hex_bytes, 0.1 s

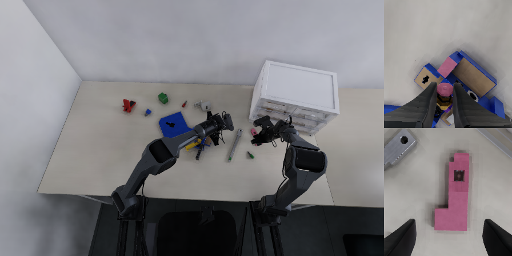R 345 939 420, -10 97 23, 92 1 38, 65. L 87 896 448, -2 94 33, 21 33 -92, 15. Camera 992, -1 89 46, 100 1 0

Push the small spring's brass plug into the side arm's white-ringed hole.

80080080080080080054A8288417F180880A87BFFF
